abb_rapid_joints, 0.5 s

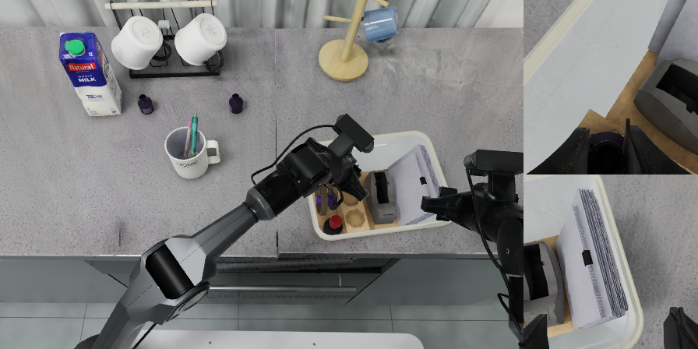R joints -8 62 -72 -1 65 2, 269 -321 222, 61 -6 -79, -8 -100 1, 60. L joints -55 129 -129 1 52 -5, 379 -167 103, 42 -49 -76, -76 -65 0, 17. Camera -3 8 849, 44 0 -90, 1 -100 1
T_ROB_R: MoveAbsJ [-8.0,61.7,-72.3,-0.7,65.4,1.6], vmax, fine, tool0;
T_ROB_R: g_MoveTo 59.7;
T_ROB_L: MoveAbsJ [-54.5,128.5,-129.3,0.6,51.9,-5.0], vmax, fine, tool0;
T_ROB_L: g_MoveTo 17.3;

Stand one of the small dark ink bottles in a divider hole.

T_ROB_R: g_MoveTo 58.8;
T_ROB_L: MoveAbsJ [-54.6,129.1,-129.5,0.5,52.4,-5.0], vmax, fine, tool0;
T_ROB_L: g_MoveTo 0.0;
